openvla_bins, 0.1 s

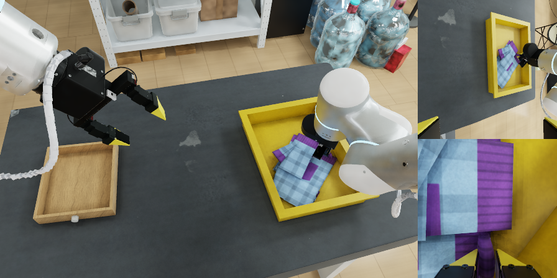R 364 40 1008, 14 41 90, 55 -79 27, 11. L -121 -23 581, 61 36 71, 77 -48 -41, 85. Camera 862, 0 -59 -81

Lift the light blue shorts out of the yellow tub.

127 124 119 125 126 125 0 128 128 128 133 132 135 255
